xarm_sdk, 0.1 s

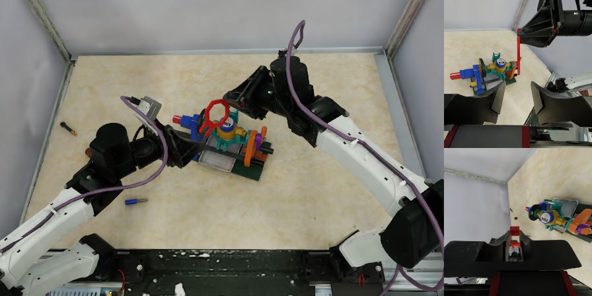R 338 -28 288, 67 59 -45, -8 -55 -83, 19. L 245 63 252, 61 -78 -14, -66 -59 47, 61. Camera -167 -35 953, 49 4 -87, 1 -100 -4
right.set_servo_cartesian([338.4, -28.0, 288.1, -118.6, -19.0, -38.7])
right.set_gripper_position(189)
left.set_servo_cartesian([245.3, 62.9, 251.6, 107.0, -60.9, 22.8])
left.set_gripper_position(598)

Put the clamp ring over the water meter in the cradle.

right.set_gripper_position(0)
left.set_servo_cartesian([245.2, 62.8, 251.6, 107.0, -60.9, 22.8])
left.set_gripper_position(568)
